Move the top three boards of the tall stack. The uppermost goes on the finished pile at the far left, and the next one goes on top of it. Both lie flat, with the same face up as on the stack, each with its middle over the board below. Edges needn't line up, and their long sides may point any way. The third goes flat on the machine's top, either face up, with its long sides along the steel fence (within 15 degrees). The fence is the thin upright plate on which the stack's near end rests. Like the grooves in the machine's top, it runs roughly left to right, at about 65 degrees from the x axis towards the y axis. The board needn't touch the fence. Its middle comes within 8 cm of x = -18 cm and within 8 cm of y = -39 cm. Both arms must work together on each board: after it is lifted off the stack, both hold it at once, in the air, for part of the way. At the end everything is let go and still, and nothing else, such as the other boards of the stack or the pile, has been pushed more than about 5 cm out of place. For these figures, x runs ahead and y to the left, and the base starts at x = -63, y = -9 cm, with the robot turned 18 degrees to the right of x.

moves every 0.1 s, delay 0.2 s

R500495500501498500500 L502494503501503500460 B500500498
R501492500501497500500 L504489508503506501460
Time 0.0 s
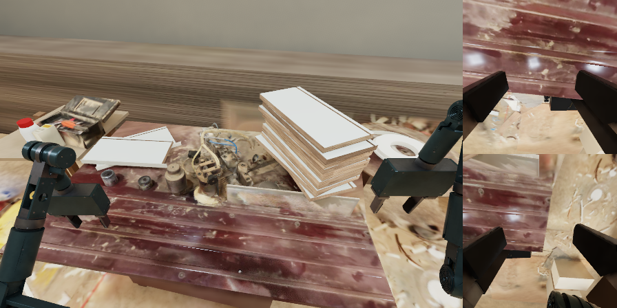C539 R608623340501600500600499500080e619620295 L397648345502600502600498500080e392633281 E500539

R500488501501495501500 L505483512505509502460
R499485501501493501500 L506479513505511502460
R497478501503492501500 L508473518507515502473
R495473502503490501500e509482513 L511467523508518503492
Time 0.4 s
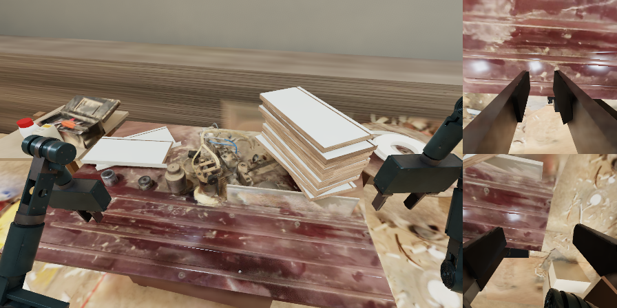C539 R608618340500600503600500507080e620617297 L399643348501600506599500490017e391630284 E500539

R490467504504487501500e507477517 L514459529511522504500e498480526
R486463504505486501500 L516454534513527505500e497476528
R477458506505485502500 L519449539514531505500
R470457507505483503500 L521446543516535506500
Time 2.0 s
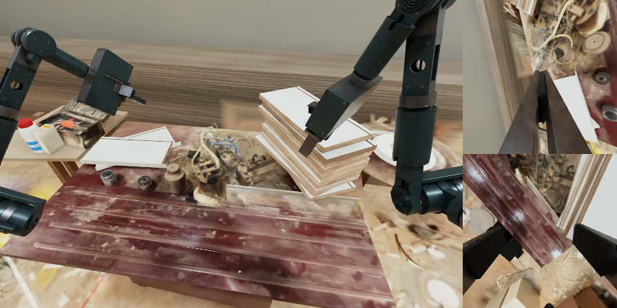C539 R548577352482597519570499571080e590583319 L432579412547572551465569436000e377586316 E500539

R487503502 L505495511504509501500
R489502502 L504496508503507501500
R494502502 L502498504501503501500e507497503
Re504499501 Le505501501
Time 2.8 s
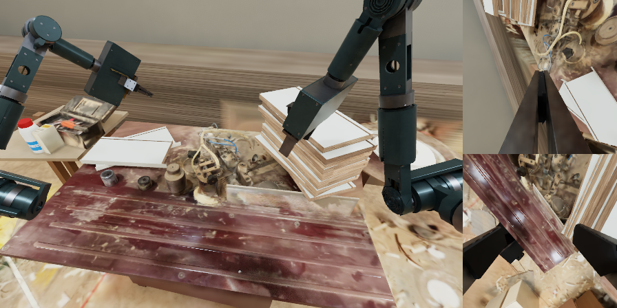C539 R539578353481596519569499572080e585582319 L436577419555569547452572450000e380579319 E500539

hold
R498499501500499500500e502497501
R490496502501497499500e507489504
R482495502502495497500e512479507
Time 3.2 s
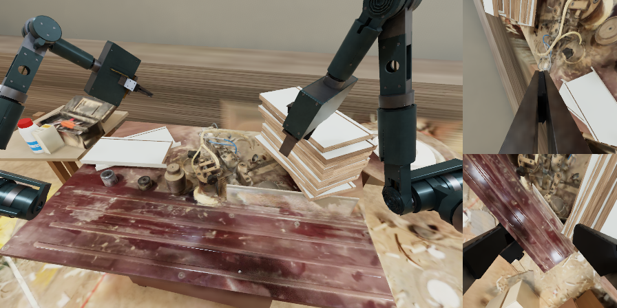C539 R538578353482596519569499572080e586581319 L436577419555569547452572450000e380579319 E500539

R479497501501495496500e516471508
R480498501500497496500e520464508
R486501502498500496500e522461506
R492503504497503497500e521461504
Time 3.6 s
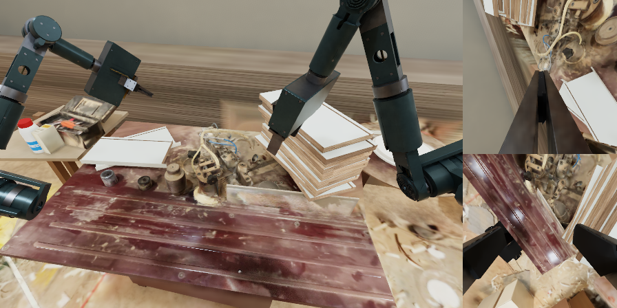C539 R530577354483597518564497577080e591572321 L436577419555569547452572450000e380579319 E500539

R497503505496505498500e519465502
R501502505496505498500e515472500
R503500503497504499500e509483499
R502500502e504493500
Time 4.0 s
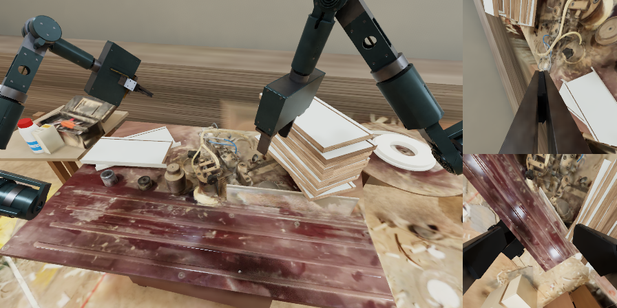C539 R526578355487598514567499574080e599558323 L436577419555569547452572450000e380579319 E500539

hold
hold
hold
hold
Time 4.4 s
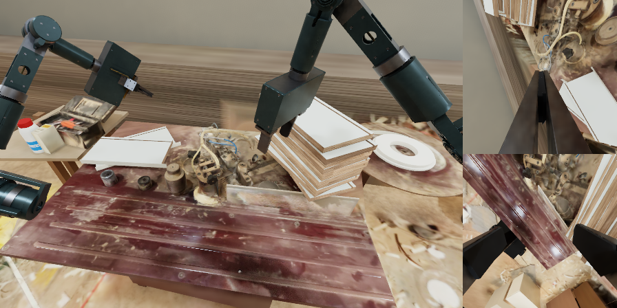C539 R527578356488598512569500572080e601554322 L436577419555569547452572450000e381579320 E500539

B503500495
B506499489
B508499484
B510499481
B511498479
B512498479
B512497479
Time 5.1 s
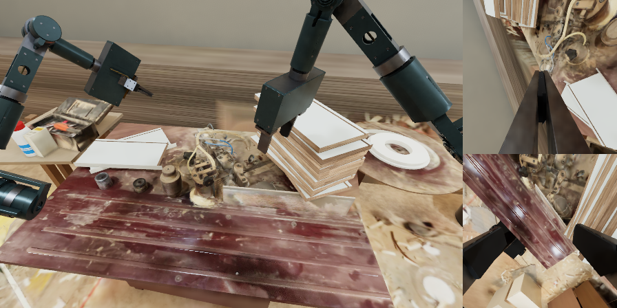C539 R527578356488599512569500572080e601554323 L436577419555569547452572450000e380579319 E500539

B512497479
B511497479
B511498479
B511498479
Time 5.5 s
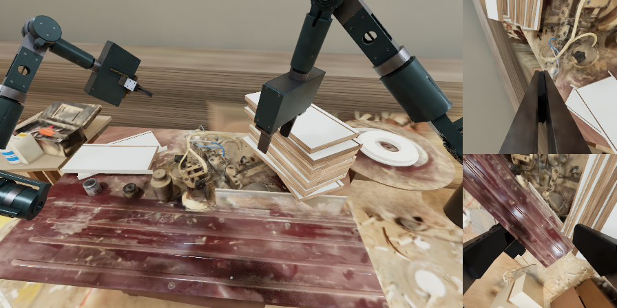C539 R527578356488599512569500572080e601554322 L436577419555569547452572450000e380579319 E500539

B512498479
B512498479
B512498479
B512498479
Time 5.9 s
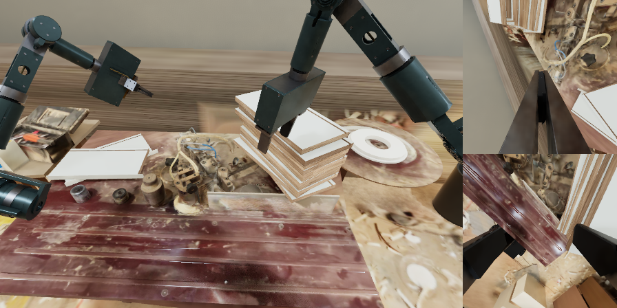C539 R527578356488599512569500572080e601554322 L436577419555569547452572450000e380579319 E500539

B512497479
B512497479
B512497479
B511498479
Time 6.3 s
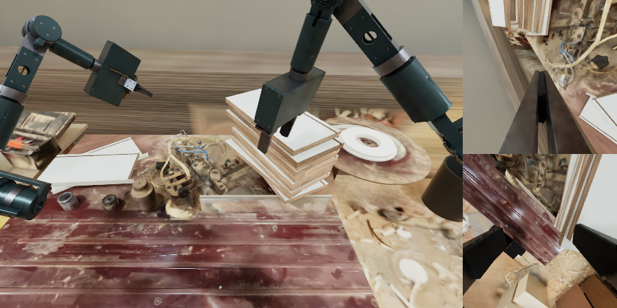C539 R527578356488599512569500572080e601554322 L436577419555569547452572450000e380579319 E500539

B511498479
B511498479
B512498479
B512498479
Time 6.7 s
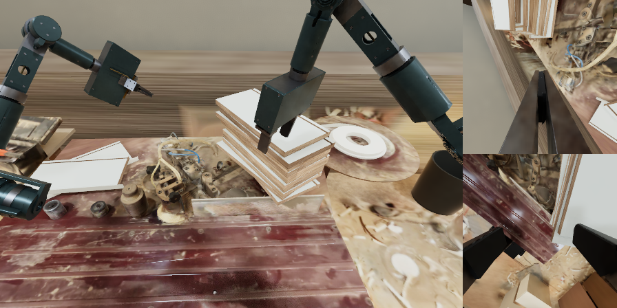C539 R527578356488599512569500572080e601554323 L436577419555569547452572450000e380579319 E500539

B512498479
B512498479
B512498480
B512498480
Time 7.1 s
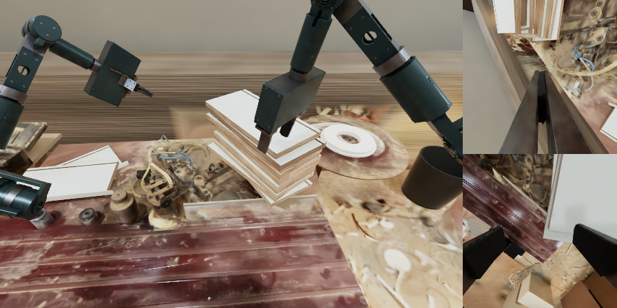C539 R527578356488599512569500572080e601554322 L436577419555569547452572450000e380579319 E500539

B511497479
B511497479
B511498479
B512498479
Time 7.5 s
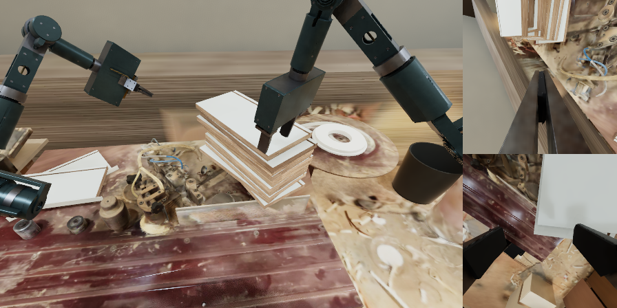C539 R527578356488599512569500572080e601554323 L436577419555569547452572450000e380579319 E500539

B512498479
B512498479
B512498479
B512498479
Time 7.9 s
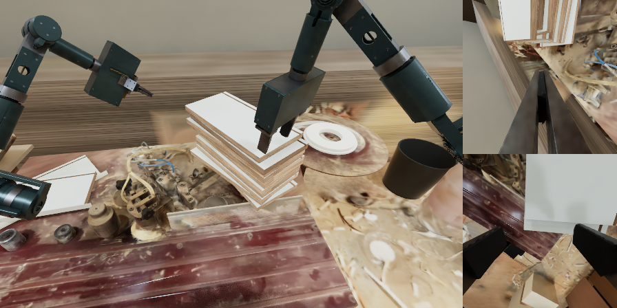C539 R527578356488599512569500572080e601554322 L436577419555569547452572450000e380579319 E500539

B512498479
B512498479
B512498479
B512498479
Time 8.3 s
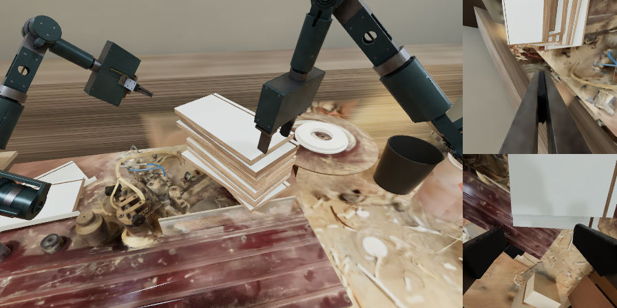C539 R527578356488599512569500572080e601554322 L436577419555569547452572450000e380579319 E500539

B511498479
B511498479
B508498485
B506499491
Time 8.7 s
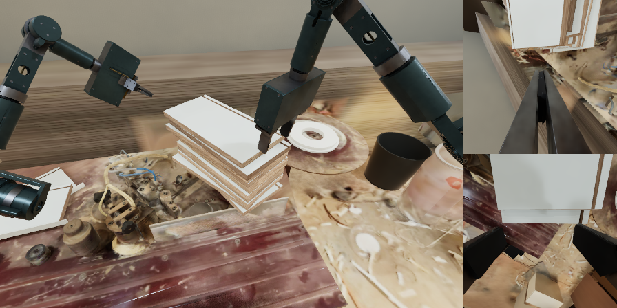C539 R527578356488599512569500572080e601554323 L436577419555569547452572450000e380579319 E500539

hold
hold
hold
hold
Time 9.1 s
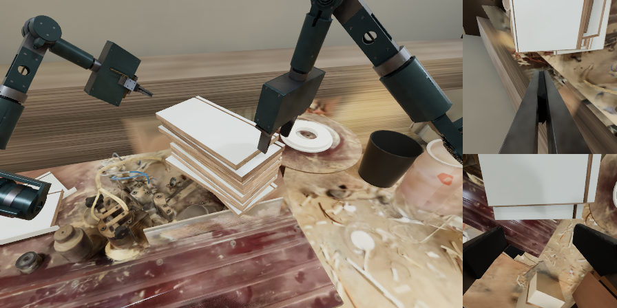C539 R527578356488599512569500572080e601554323 L436577419555569547452572450000e380579319 E500539

hold
R500502500 L505502503
R500505501 L509505505
R499510503 L513510509
R498515504 L515514513
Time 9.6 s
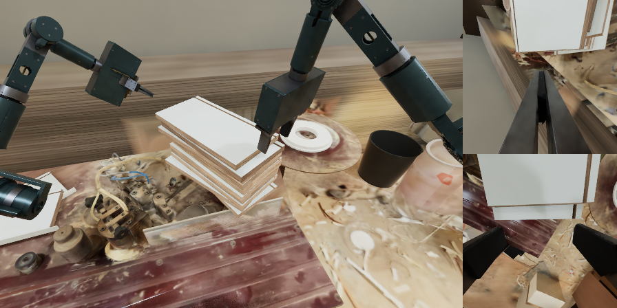C539 R527578356488598512569500572080e601554322 L437577420555569547452572450000e381579319 E500539

R498518504 L518518515
R498520505 L521520517
R498520505 L520519514
R497519505 L518517512e519503502
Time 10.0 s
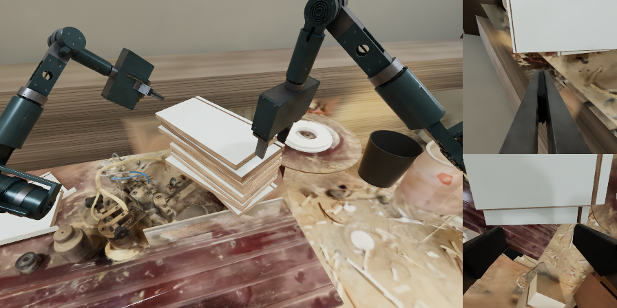C539 R526584358488598512569500572080e602557322 L444584426555569547452572450000e386579321 E500539

R495514505 L515514506e515507501
R494510505 L515510499
R492504507 L511505495
R491500508 L510502492
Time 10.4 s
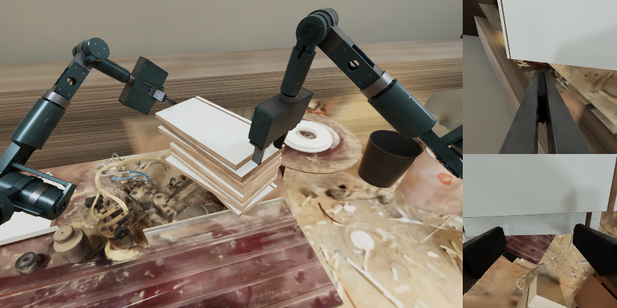C539 R525591361488598513570500572080e601561322 L452590430555569547452572451000e393580322 E500539

R493499507 L508501493
R494499505 L506501494
R495499503 L505501496
R498499502 L504501497
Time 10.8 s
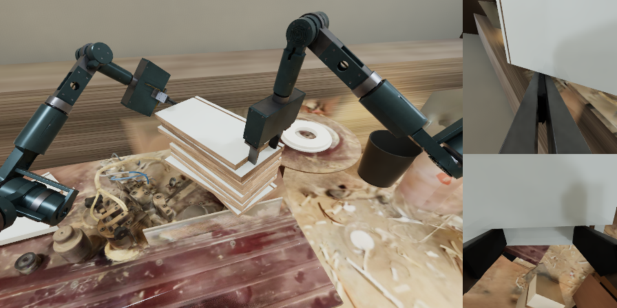C539 R522592363489599511569500573080e598560322 L453590429553569549453573450000e393582321 E500539

R498500502 L504501497
R498500501 L504501498
R498499501 L504501498
R498499502 L504501498
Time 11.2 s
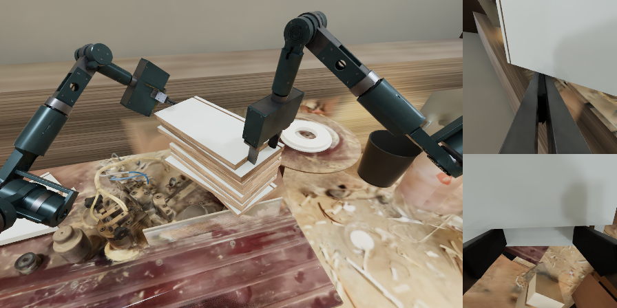C539 R522592363489599510568500573080e597559322 L452590429553569550453573450000e393583321 E500539

R498500502 L504501497
R498500501 L504500497
R499495501 L504497498
R499492501 L504494498
R498484501 L504485499
R498478501501500501500 L503479499
R498482501 L503482499
R499488501 L504488499
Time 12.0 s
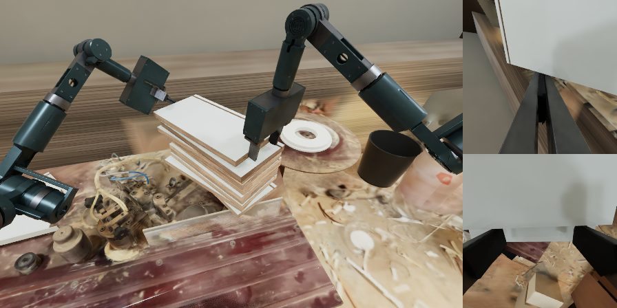C539 R522588363490599510568499573080e597557322 L452587428553570549453572449000e393580321 E500539

R498493501 L504494498
R498497502 L503498498e505503500
R498499501 L503499498e505503500
R498499501 L505499498
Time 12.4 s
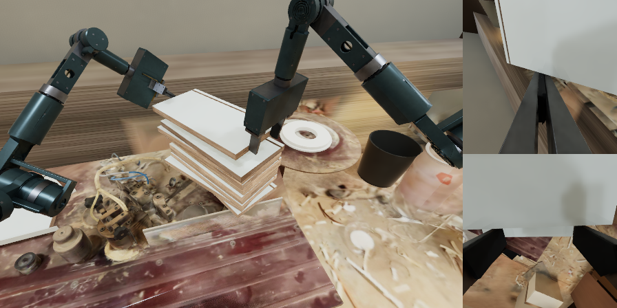C539 R522584363489599511568499573080e596554322 L452583428553569549453572449000e394577322 E500539

R498499501 L504500499
R498499501 L504500498
R498499501 L504499498
R498499501 L504499499
R498499501 L504500498
R498499501 L503500498
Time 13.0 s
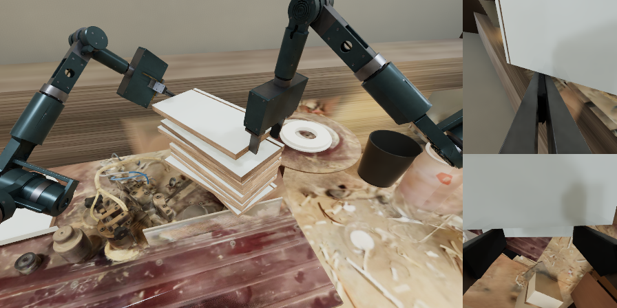C539 R522584363489599511568499573080e596554322 L452583428553569549453572449000e395577322 E500539

R498499501 L503500498
R498499501 L504500498
R498499501 L504499498
R499499502 L503499499 B501504504
R499499502 L504500499 B502509509
R498499501 L504500498 B502514512
R498499501 L503500498 B501518515
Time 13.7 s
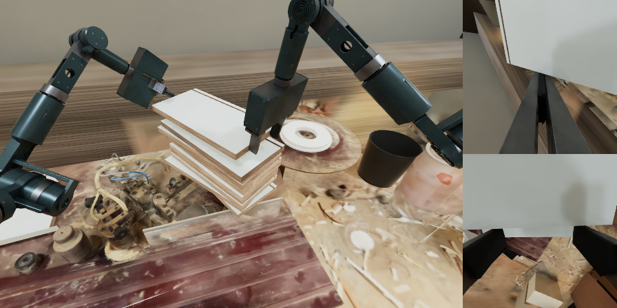C539 R522584363489599511568499573080e596554323 L452583428553569549453572449000e394577322 E500539

R498499501 L503499498 B501520516
R498499501 L504499498 B501520516
R498499501 L504500498 B501520517
R498499501 L503500498 B501519516
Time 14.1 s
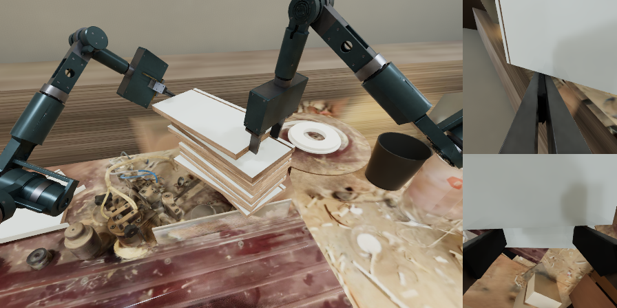C539 R523584363489599511568499573080e596554322 L452583428553569549453572449000e395577322 E500539

R498499501 L503500499 B501519516
R498499501 L504499499 B501519516
R498499501 L504499498 B501519517
R498499501 L503500498 B501520517
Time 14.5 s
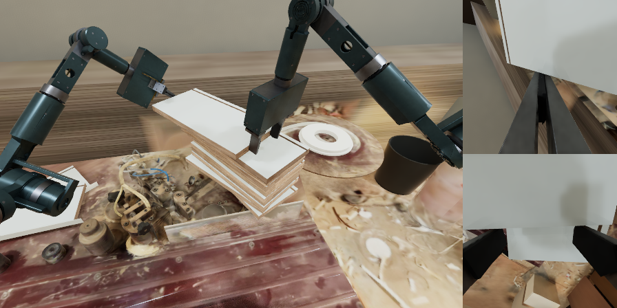C539 R522584363489599511568499573080e596554322 L452583428553569549453572449000e395577322 E500539

R498499501 L503500498 B501520517
R498499501 L504500498 B501520516
R498499501 L504500498 B501519516
R498499502 L503499498 B501519516
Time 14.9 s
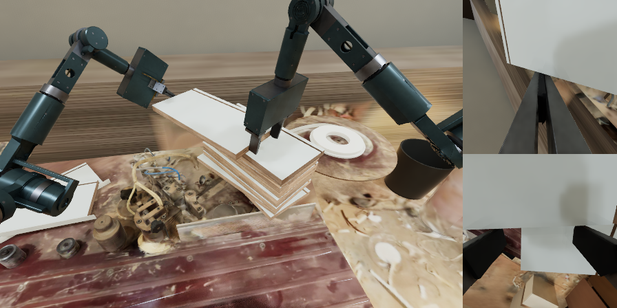C539 R522584363489599511568499573080e596554322 L452583428553569549453572449000e395577322 E500539

R498499502 L503499498 B501519516
R498499501 L504500499 B501519516
R498498501 L504500499 B501520516
R498499501 L503500498 B501520517
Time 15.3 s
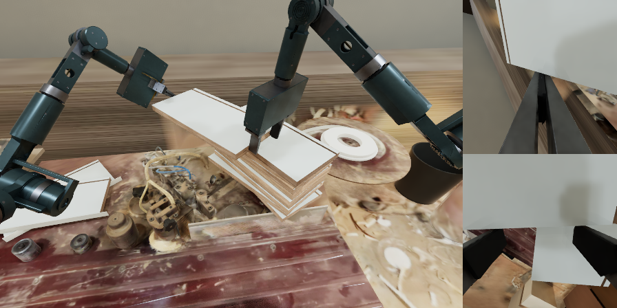C539 R522584363489599511568499573080e596554322 L452583428553569549453572449000e395577322 E500539

R498499501 L503500498 B501520517
R498499501 L504499498 B501519517
R498499501 L504499498 B501519517
R498499501 L504500498 B501519516
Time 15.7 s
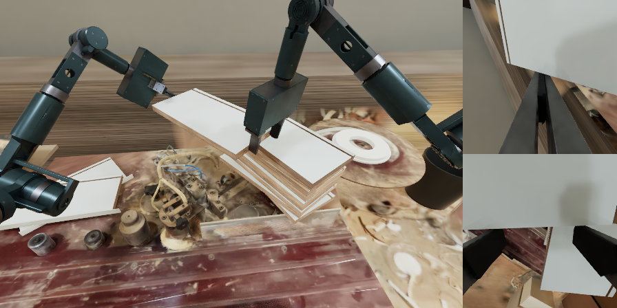C539 R522584363489599511568499573080e596554322 L452583428553569549453572449000e395577322 E500539

R498499501 L503500498 B501519516
R498499501 L503499498 B501519516
R498499501 L504499498 B501519516
R498499501 L504500499 B501519516
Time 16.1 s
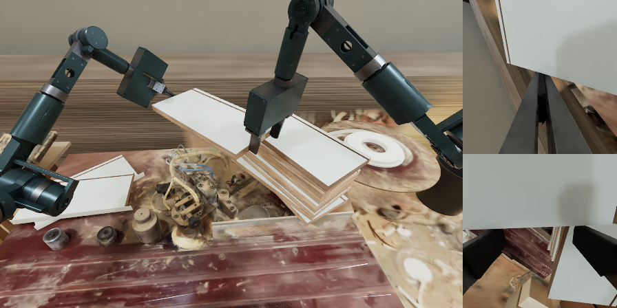C539 R522584363489599511568499573080e596554322 L452583428553569549453572449000e395577322 E500539

R498499501 L503500499 B502519516
R498499501 L504499498 B502519516
R498499501 L504500498 B502520517
R498499501 L503500498 B501520517
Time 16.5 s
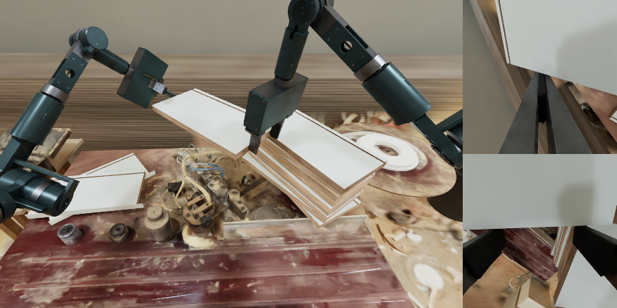C539 R522584363489599511568499573080e596554322 L452583428553569549453572449000e395577322 E500539

R498499501 L503499498 B501520517
R498499501 L504499498 B501519517
R498499501 L504500498 B501519516
R499499502 L503500498 B501519516
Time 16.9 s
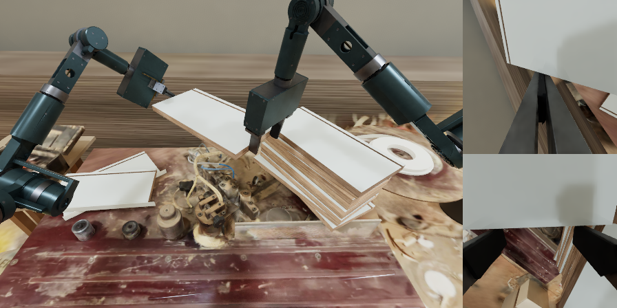C539 R522584363489599511568499573080e596554322 L452583428553569549453572449000e395577322 E500539

R498499502 L503500498 B501519516
R498499501 L504499499 B501519516
R498498501 L504500499 B501519516
R498499501 L503500498 B501519517
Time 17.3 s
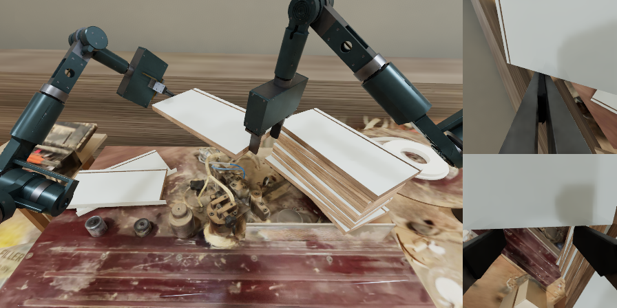C539 R522584363489599511568499573080e596554322 L452583428553569549453572449000e395577322 E500539

R498499501 L503500498 B501519517
R498499501 L504499498 B502519517
R498499501 L504499498 B502519516
R498499501 L503500498 B502520516
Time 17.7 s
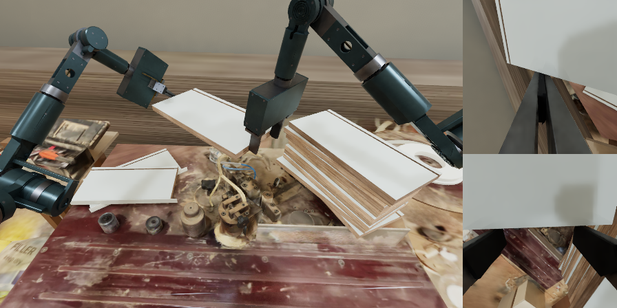C539 R522584363489599511568499573080e596554322 L452583428553569549453572449000e395577322 E500539

R498499501 L503500498 B501520516
R498499501 L504500499 B501520516
R498499502 L504500498 B501519517
R498499501 L503499498 B501519517
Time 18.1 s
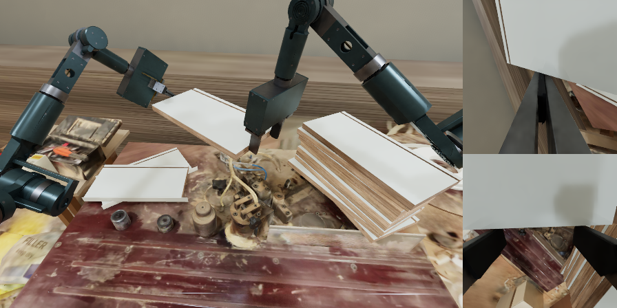C539 R522584363489599511568499573080e596554322 L452583428553569549453572449000e395577322 E500539

R498499501 L503499498 B501519516
R498499501 L504500498 B501519516
R499499501 L504500499 B501519516
R498498501 L503499499 B502519516
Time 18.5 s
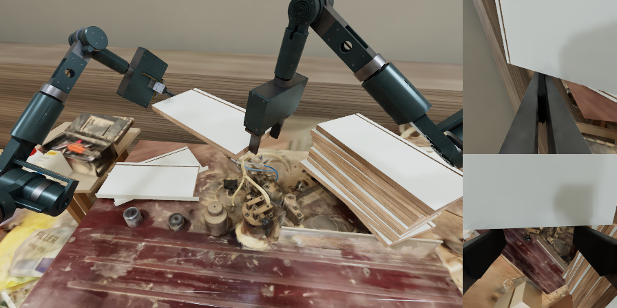C539 R522584363489599511568499573080e596554322 L452583428553569549453572449000e395577322 E500539

R498499501 L503499498 B502519517
R498499501 L504500498 B502519517
R498499501 L504500498 B501519517
R498499501 L503500498 B501519516
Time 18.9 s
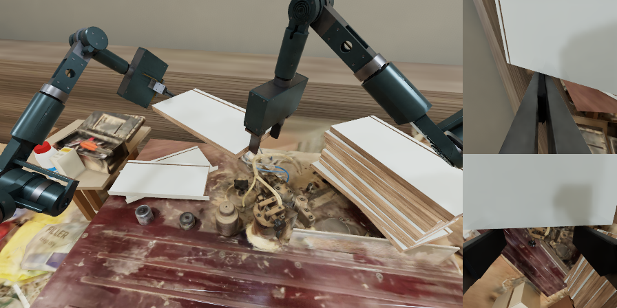C539 R522584363489599511568499573080e596554322 L452583428553569549453572449000e395577322 E500539

R498499501 L503500498 B501519516
R498499502 L504499498 B501519516
R498499501 L504499499 B501519516
R498499501 L503500499 B501519517
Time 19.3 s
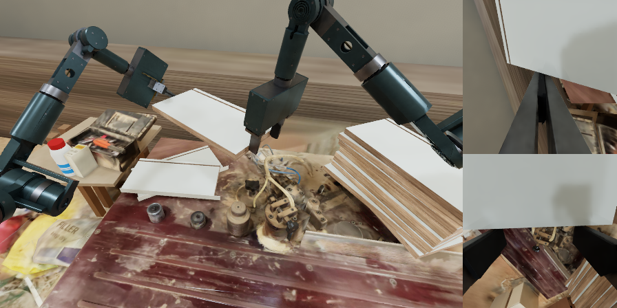C539 R522584363489599511568499573080e596554322 L452583428553569549453572449000e395577322 E500539

R498499501 L503500498 B501519517
R498499501 L504500498 B501519517
R498499502 L504500498 B501519516
R498499501 L503500498 B500519516
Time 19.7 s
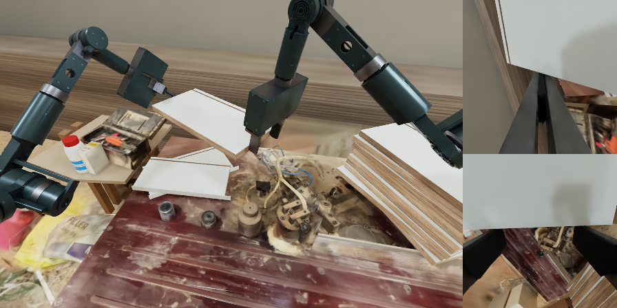C539 R522584363489599511568499573080e596554322 L452583428553569549453572449000e395577322 E500539

R498499501 L503499498 B500519516
R498499501 L504499498 B500519516
R498498501 L504500499 B500519516
R498498501 L503500498 B499519517
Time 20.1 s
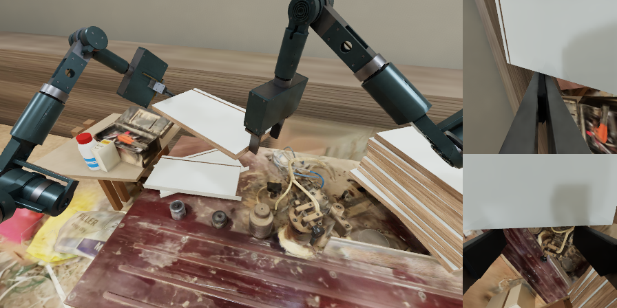C539 R522584363489599511568499573080e596554322 L452583428553569549453572449000e395577322 E500539

R498499501 L503499498 B499519517
R498499501 L504500498 B499519517
R498499501 L504500498 B499519516
R498499501 L503500499 B499514512
